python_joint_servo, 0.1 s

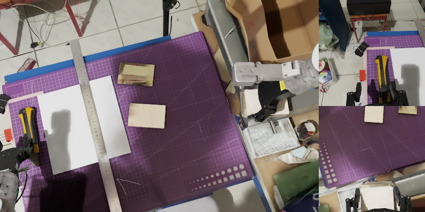R joints 108 77 -117 -104 37 28 62, 375 -282 146, 9 39 -92, 98 -20 0, 69. L joints 13 16 -12 -130 -27 68 9, 424 308 89, 77 3 -64, 4 -100 -1, 58. Camera 164 -1 961, 29 -7 -95, -24 -97 0
right.servo_j([1.882, 1.344, -2.042, -1.821, 0.645, 0.486, 1.075])
right.gripper.move(0.069)
left.servo_j([0.231, 0.285, -0.217, -2.261, -0.479, 1.185, 0.152])
left.gripper.move(0.058)

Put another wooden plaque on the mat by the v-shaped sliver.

right.servo_j([1.878, 1.344, -2.043, -1.819, 0.650, 0.479, 1.069])
right.gripper.move(0.053)
left.gripper.move(0.059)
